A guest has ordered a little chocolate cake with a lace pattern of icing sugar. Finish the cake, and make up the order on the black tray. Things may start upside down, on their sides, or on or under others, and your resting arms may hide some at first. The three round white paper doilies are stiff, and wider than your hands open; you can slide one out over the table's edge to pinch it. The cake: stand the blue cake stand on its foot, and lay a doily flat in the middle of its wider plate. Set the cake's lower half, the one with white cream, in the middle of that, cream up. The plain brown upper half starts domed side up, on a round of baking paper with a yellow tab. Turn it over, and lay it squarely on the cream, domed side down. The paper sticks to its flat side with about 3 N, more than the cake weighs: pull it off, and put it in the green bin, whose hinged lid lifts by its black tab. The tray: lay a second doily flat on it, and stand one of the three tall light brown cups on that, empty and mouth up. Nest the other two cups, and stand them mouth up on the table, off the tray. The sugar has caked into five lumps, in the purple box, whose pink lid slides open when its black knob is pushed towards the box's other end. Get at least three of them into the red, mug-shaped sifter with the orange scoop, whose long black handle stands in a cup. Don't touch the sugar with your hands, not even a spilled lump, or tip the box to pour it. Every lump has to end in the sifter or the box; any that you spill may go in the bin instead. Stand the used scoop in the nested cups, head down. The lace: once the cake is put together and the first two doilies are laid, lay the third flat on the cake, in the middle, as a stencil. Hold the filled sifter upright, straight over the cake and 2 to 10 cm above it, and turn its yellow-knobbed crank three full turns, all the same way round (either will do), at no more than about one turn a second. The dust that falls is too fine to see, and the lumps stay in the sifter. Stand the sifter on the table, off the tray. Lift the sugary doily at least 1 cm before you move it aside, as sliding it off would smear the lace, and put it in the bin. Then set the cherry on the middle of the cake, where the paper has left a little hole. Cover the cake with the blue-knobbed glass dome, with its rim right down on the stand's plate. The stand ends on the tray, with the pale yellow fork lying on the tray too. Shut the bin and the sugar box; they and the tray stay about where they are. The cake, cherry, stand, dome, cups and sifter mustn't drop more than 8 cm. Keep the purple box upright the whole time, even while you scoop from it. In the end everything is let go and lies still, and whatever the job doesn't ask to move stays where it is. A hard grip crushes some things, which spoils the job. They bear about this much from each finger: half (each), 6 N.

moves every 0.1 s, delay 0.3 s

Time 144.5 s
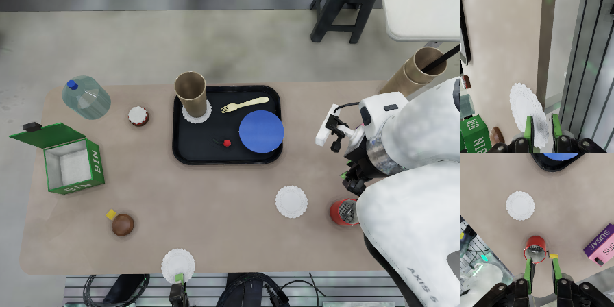C575 R563651280499600499550501586029e594581165 L461716216485564575513577437018e395581162

R518494508 L496476507499500501494
R518494506 L497474508
R511496503 L511471524500500500500
R503499501 L524472540502500500500
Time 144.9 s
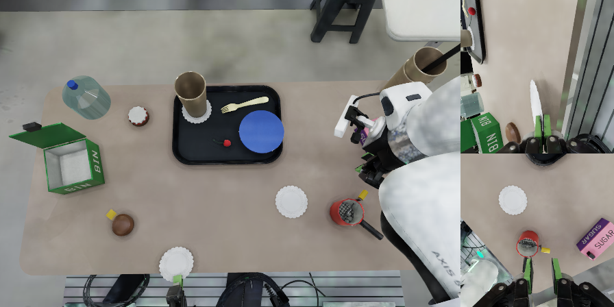C575 R571648284499600499551501586029e595581166 L461705219485564576512577438003e386581157

L535476553503500501500
L537481552502501501500
L536482550503501501498
L535482552503501501498
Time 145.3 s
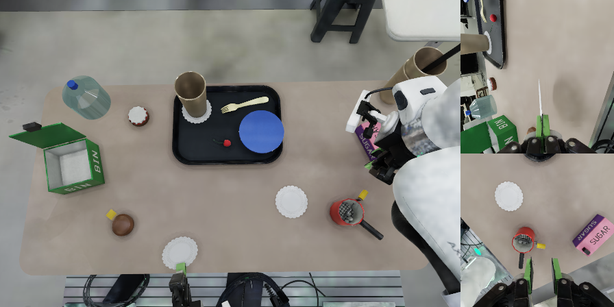C575 R573648284499600499550502586029e595581167 L468694233485562577512579440002e386581158

L537486553503501501498
L537488553503501501498
L537487553504501501498
L537488553504501501498
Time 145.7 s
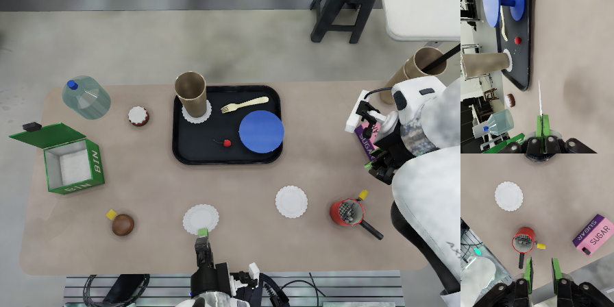C575 R573648284499600499550502586029e595581167 L483688254485558580511581443002e401581170

L535490551503501501498
L533491548502500501498
L533491548503500500498
L535492549503501501498
